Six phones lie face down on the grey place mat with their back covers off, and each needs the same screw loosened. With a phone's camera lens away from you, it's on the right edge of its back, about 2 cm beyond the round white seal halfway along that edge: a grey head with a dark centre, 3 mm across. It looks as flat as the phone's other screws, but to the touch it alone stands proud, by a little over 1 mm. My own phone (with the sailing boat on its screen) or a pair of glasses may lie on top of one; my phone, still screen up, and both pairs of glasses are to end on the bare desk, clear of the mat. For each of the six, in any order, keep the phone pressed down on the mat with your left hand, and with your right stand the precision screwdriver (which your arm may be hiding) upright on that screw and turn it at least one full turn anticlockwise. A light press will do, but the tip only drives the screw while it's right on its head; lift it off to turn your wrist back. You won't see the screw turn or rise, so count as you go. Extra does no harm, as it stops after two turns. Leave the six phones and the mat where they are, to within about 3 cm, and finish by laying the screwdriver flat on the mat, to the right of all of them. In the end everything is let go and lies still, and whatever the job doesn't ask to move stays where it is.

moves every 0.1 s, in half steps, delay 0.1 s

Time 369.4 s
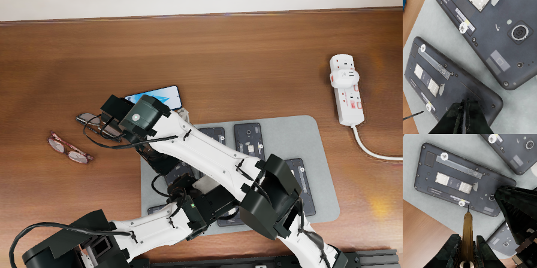C570 R477698305502600500569499428010 L490717301489576564562556445000

R496506483 L498508495
R496504483 L498508495
R496500483 L498508495
R496498485 L498508495
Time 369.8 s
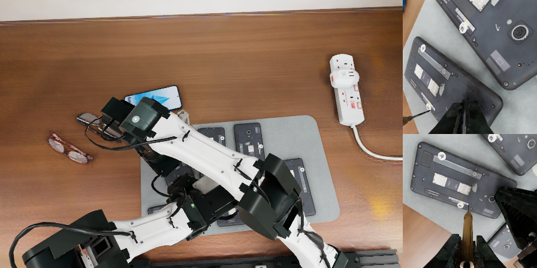C570 R477699305502600500569498428010 L490717301489576564562556445000

R496496485 L498508495
R497496486 L498508495
R497494488 L496508494
R498490495 L496508494
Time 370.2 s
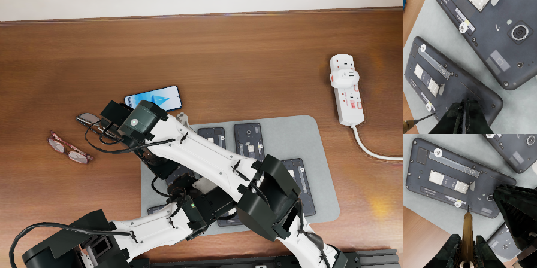C570 R477700303503600499570497428010 L490717301489576564562556445000

R498486499 L496508494
R500486500 L496508494
R499488502 L498508495
R500494500 L498508495
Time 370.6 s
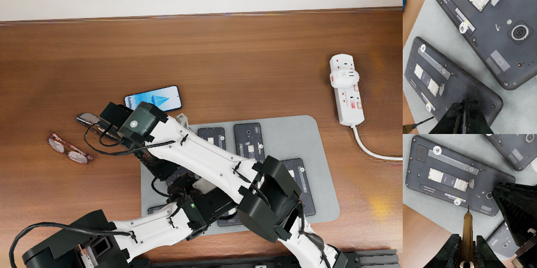C570 R477699303502600500569499428010 L490717301489576564562556445000

L496508494
L496508494
L496508494
L496508494
R498502499 L496508494
R496504498 L498508495
R496506498 L498508495
R498508499 L496508494
R501508498 L496508494
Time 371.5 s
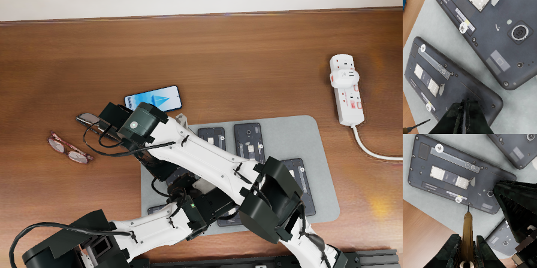C570 R476699303501600500570499428010 L490717301489576564562556445000

R501508498 L496508494
R500506500 L496508494
R500506500 L496508494
R502506501 L498508495
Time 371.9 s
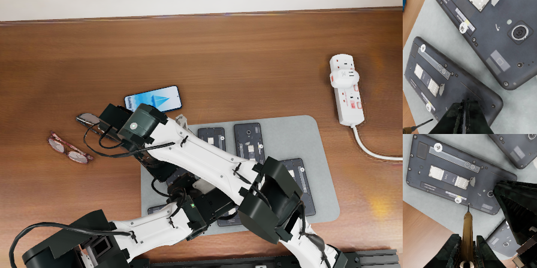C570 R476699303501600500570499428010 L490717301489576564562556445000

R502506501 L496508494
R502504501 L496508494
R502504501 L496508494
R502504501 L498508495
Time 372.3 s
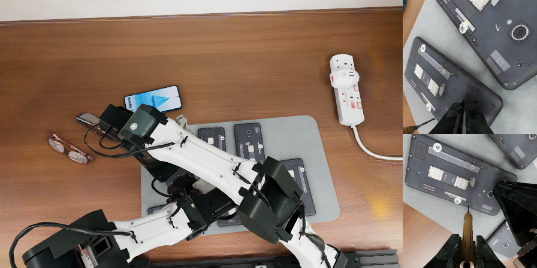C570 R476700303501600500570499428010 L490717301489576564562556445000

R502504501 L498508495
R502504501 L498508495
R502504501 L498508495
R502504501 L496508494
R502504501 L496508494
R502504501 L496508494
R502504501 L496508494
R500504500 L496508494
R500504500 L498508495
R500504500 L496508494
R500504500 L496508494
L498508495
L496508494
L496508494
L498508495
L496508494
L498508495
L496508494
L498508495
L498508495
L496508494
L498508495
L496508494
L498508495
L498508495
R502504501 L498508495
R503504499 L496508494
R503506499 L496508494
R503504499 L498508495
R503504499 L496508494
R503504499 L496508494
R503504499 L496508494
R503504499 L496508494
R503504499 L498508495
R503504499 L496508494
R503504499 L498508495
R503504499498478499491 L496508494
R503504499498456499491 L498508495
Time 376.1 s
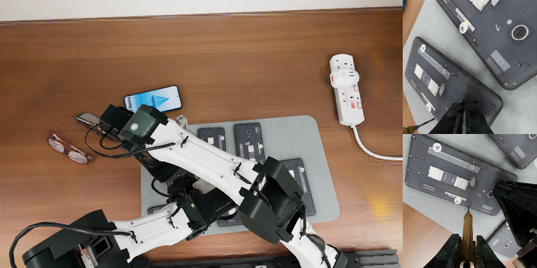C570 R476700303501600500570499429010 L490717301489576564562556445000

R503504499498416499491 L498508495
R503504499498384499491 L498508495
R503504499498362499491 L498508495
R503504499498350499491 L498508495
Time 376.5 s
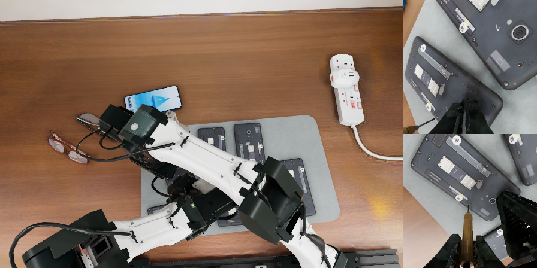C570 R476700303501600500594499467010 L490717301489576564562556445000

R503504499498346499491 L496508494
R501504498499342497491 L496508494
R503504499499342497491 L498508495
R500504500498340499491 L498508495
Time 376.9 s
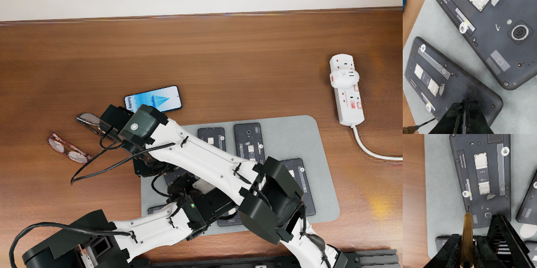C570 R476700303501600499592500539010 L490717301489576564562556445000

R502504501498340499491 L496508494
R503504499500340500491 L496508494
R501504498500340500491 L498508495
R503504499499340497491 L498508495
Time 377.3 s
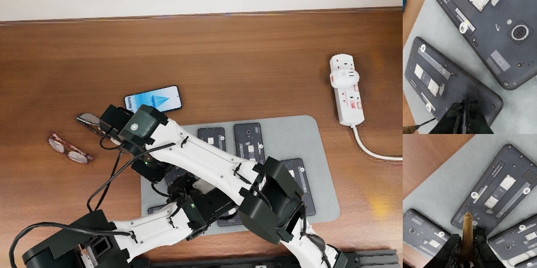C570 R476700303501600498540501591010 L490717301489576564562556445000

R501504498499340497491 L498508495
R500504500499340497491 L496508494
R500504500498340499491 L496508494
R500504500498340499491 L498508495
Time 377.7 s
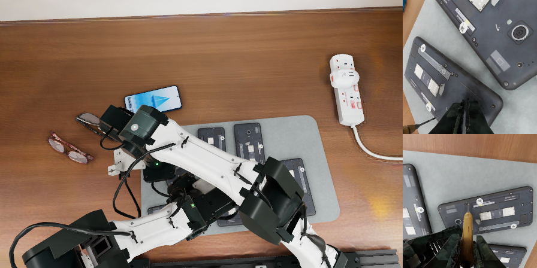C570 R476700303502600498467502594010 L490717301489576564562556445000

R500504500498340499491 L498508495
R500504500498340499491 L496508494
R500504500498384499491 L496508494
R500504500498428499491 L496508494
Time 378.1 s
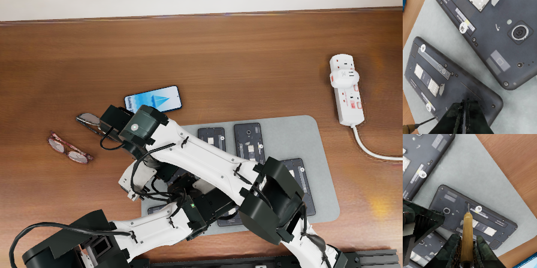C570 R476700303503600499412503548010 L490717301489576564562556445000

R500504500498462499491 L496508494
R500504500498480499491 L498508495
R500504500498488499491 L498508495
R500504500498492499491 L496508494
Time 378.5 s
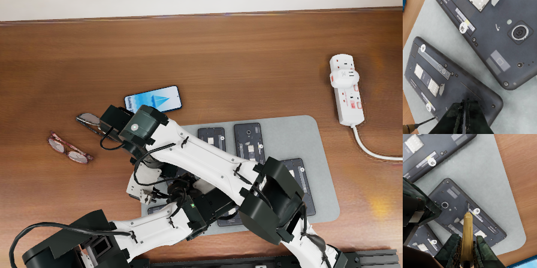C570 R476700303503600499407503536010 L490717301489576564562556445000

R500504500 L496508494
R500504500 L496508494
R500494500 L496508494
R500484500 L496508494
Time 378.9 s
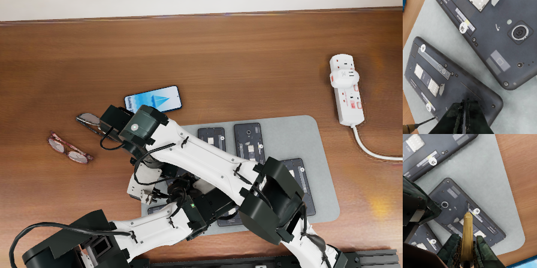C570 R476700303503600499406503535010 L490717301489576564562556445000

R499468502499498502491 L496508494
R497454503499500502491 L498508495
R491454505502540505491 L496508494
R489466506501580507491 L496508494
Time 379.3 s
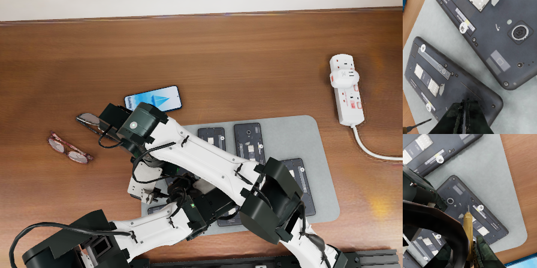C570 R477696303504600499407504537010 L490717301489576564562556445000

R493480506500620504491 L496508494
R496486505500646504491 L496508494
R497488507500662504491 L498508495
R499488508500670504491 L498508495
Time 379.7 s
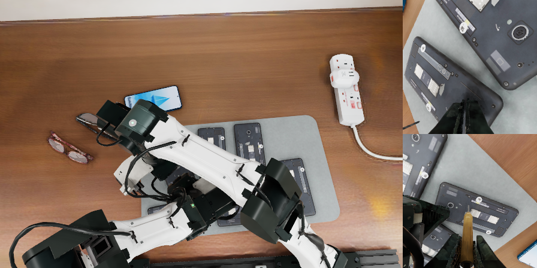C570 R477695304504600499446503584010 L490717301489576564562556445000

R499488508502674505491 L496508494
R497490507502674505491 L496508494
R497490507500676504491 L498508495
R499490508500676504491 L498508495
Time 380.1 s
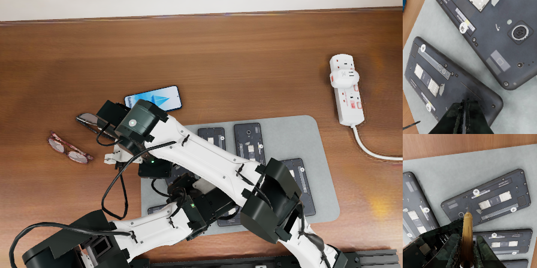C570 R477695304503600499526500597010 L490717301489576564562556445000

R498490510501678507491 L498508495
R498488510501678507491 L496508494
R502486512499678506491 L496508494
R502488512499678506491 L498508495
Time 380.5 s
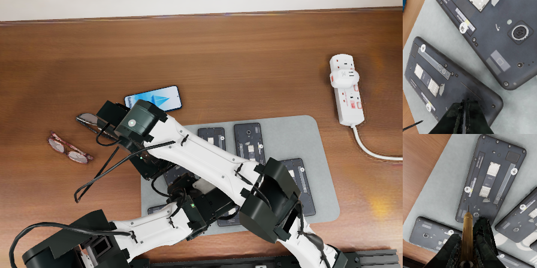C570 R477696303503600500589497545010 L490717301489576564562556445000

R501488513501680507491 L496508494
R501488513501680507491 L498508495
R502488512499660506491 L496508494
R502488512499642506491 L496508494
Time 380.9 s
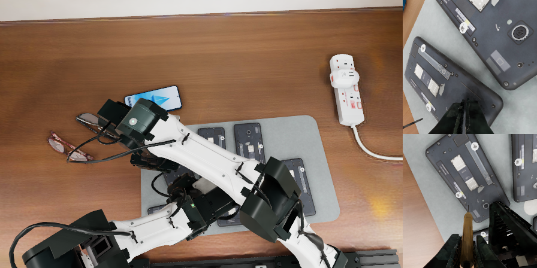C570 R478696304503600500593497464010 L490717301489576564562556445000

R500488511499596506491 L496508494
R500488509498560506491 L496508494
R499488508498532506491 L498508495
R499488508498518506491 L496508494
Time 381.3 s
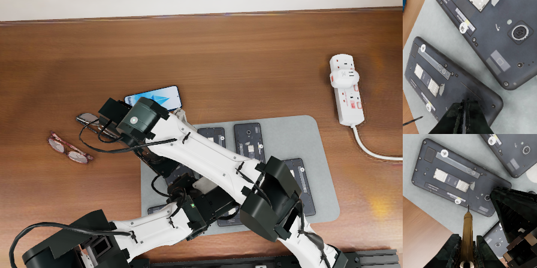C570 R478696304503600501573498432010 L490717301489576564562556445000

R498488510499510506491 L498508495
R498488510499506506491 L496508494
R497490507500504504491 L498508495
R495494502 L496508494
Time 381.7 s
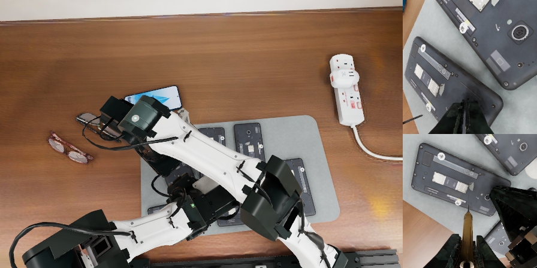C570 R478695305502600500570498429010 L490717301489576564562556445000

R491502496 L498508495
R491508490 L496508494
R491512485 L498508495
R495518482 L498508495
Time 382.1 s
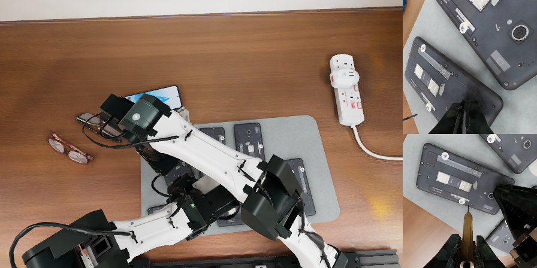C570 R477695306500600501569501427010 L490717301489576564562556445000

R499520482 L498508495
R500516480 L496508494
R500512480 L498508495
R500512480497494497491 L496508494
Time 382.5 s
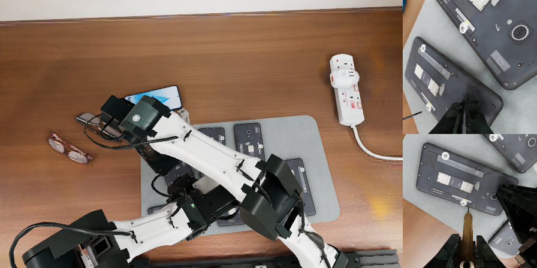C570 R477697306501600501568500427010 L490717301489576564562556445000

R499508482499494497491 L498508495
R499506482 L498508495
R499506482 L498508495
R499506482 L496508494
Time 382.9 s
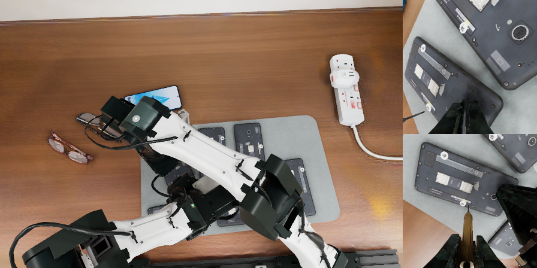C570 R477698305501600500568499427010 L490717301489576564562556445000

R497502486 L498508495
R499498493 L498508495
R501496498 L498508495
R502496501 L498508495
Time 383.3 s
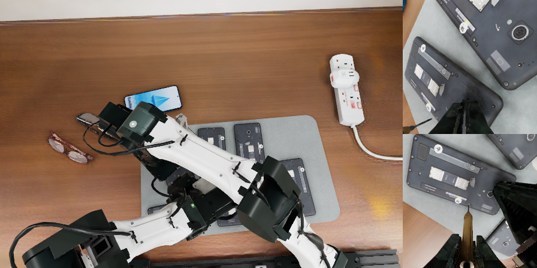C570 R476699303502600499569498428010 L490717301489576564562556445000

R502494501 L496508494
R501492503 L496508494
R499492502 L496508494
R499492502 L496508494
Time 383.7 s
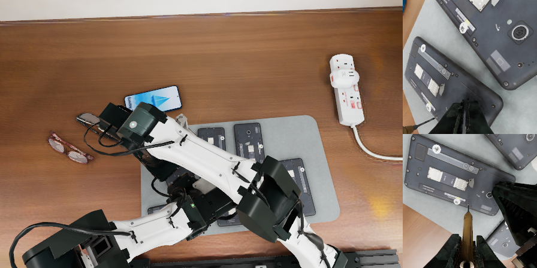C570 R476699303502600499569498428010 L490717301489576564562556445000

R499492502 L498508495
R499492502 L498508495
R499492502 L498508495
R499494502 L496508494
R499496502 L496508494
L496508494
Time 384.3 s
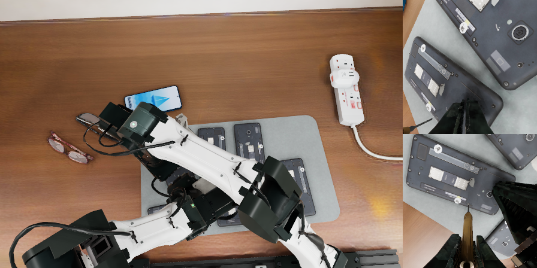C570 R476699303502600500570499428010 L490717301489576564562556445000

L498508495
R500500500 L498508495
R498502499 L496508494
R499504497 L498508495
R499506497 L498508495
R500508496 L496508494
R502510496 L498508495
R503512497 L498508495
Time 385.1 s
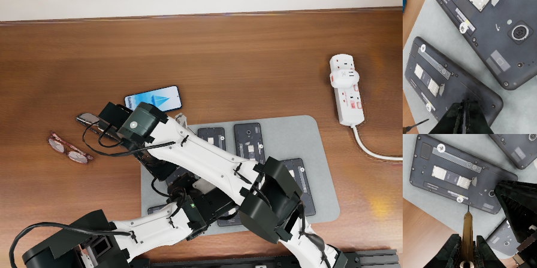C570 R476698303501600501570500428010 L490717301489576564562556445000

R503512497 L496508494
R504512495 L496508494
R504512495 L498508495
R506512496 L496508494
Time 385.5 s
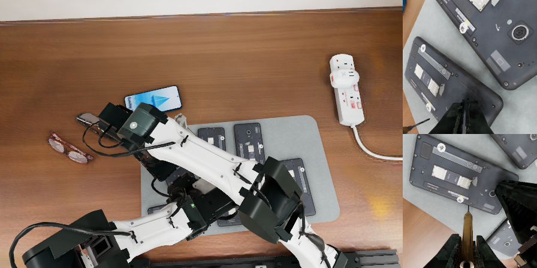C570 R476699303501600501570500428010 L490717301489576564562556445000

R506512496 L496508494
R503508497 L498508495
R503506497 L498508495
R503504499 L498508495
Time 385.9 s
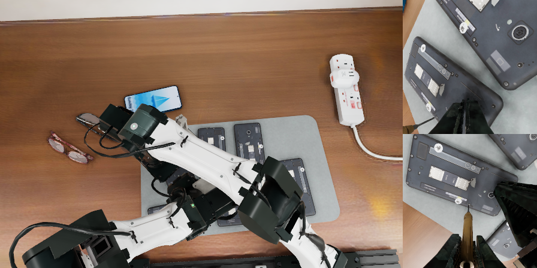C570 R476700303501600501570499428010 L490717301489576564562556445000

R503504499 L498508495
R501504498 L496508494
R501504498 L498508495
R501504498 L498508495
R501504498 L498508495
R501504498 L498508495
R501504498 L496508494
R501504498 L496508494
R503504499 L498508495
R503504499 L496508494
R501504498 L496508494
R501504498 L496508494
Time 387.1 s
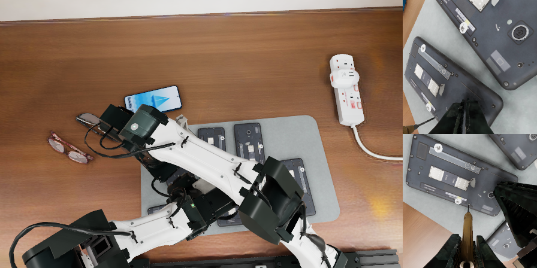C570 R476700303501600501570500428010 L490717301489576564562556445000

L496508494
L498508495
L498508495
L498508495
L496508494
L496508494
L498508495
L498508495
L498508495
L498508495
R500502500498478499491 L498508495
R500502500498458499491 L498508495
R499502502498416499491 L498508495
R499502502498384499491 L498508495
R497502501498362499491 L496508494
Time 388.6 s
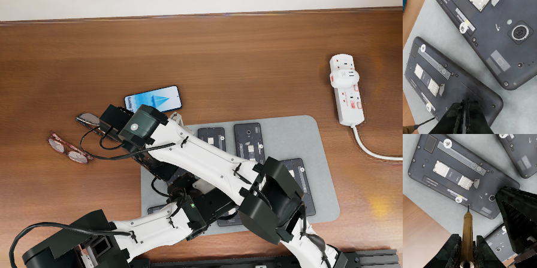C570 R476700303501600501588499452010 L490717301489576564562556445000

R499502502498352499491 L498508495
R499502502498346499491 L498508495
R499502502498344499491 L498508495
R499502502498342499491 L498508495
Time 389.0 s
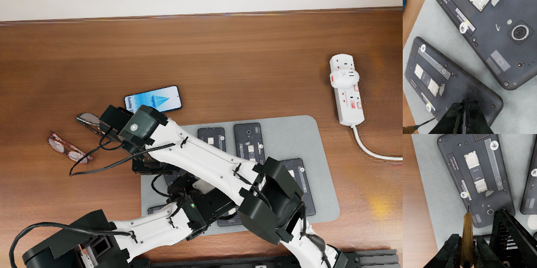C570 R476700303501600500598499521010 L490717301489576564562556445000

R499502502498342499491 L498508495
R499502502498340499491 L498508495
R499502502498340499491 L496508494
R501502503498340499491 L498508495
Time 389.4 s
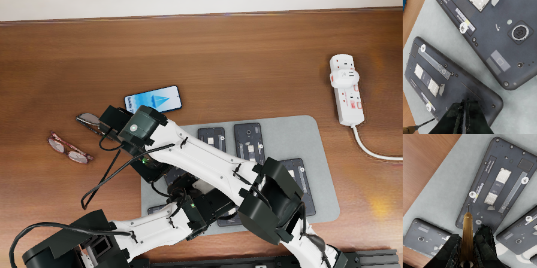C570 R476700303501600499557500582010 L490717301489576564562556445000

R501502503498340499491 L498508495
R501502503498340499491 L496508494
R501502503498342499491 L498508495
R502504501498342499491 L498508495
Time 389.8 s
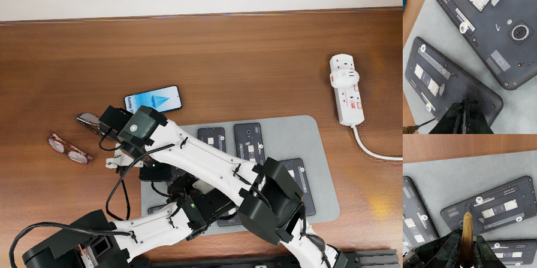C570 R476700303502600499485502599010 L490717301489576564562556445000

R501502503498342499491 L498508495
R501502503498340499491 L498508495
R501502503498340499491 L496508494
R501502503498384499491 L496508494
